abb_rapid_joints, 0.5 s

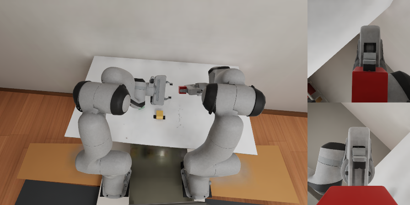R joints 0 20 -15 -129 78 79 -59, 476 -158 167, -2 100 -4, 68 -1 -73, 46. L joints -3 21 -15 -129 -98 104 57, 471 -88 161, -4 -100 -5, 74 -6 67, 77. Camera -134 26 1067, 49 0 -87, 1 -100 1
T_ROB_R: MoveAbsJ [-0.2,20.4,-15.5,-129.2,77.9,79.3,-59.3], vmax, fine, tool0;
T_ROB_R: g_MoveTo 46.3;
T_ROB_L: MoveAbsJ [-2.9,21.0,-14.8,-128.7,-98.4,104.1,57.4], vmax, fine, tool0;
T_ROB_L: g_MoveTo 76.7;

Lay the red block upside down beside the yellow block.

T_ROB_R: MoveAbsJ [-0.2,19.7,-15.5,-130.1,79.7,78.3,-60.8], vmax, fine, tool0;
T_ROB_R: g_MoveTo 1.0;
T_ROB_L: MoveAbsJ [-2.2,20.5,-15.3,-129.0,-101.6,102.6,61.2], vmax, fine, tool0;
T_ROB_L: g_MoveTo 78.0;
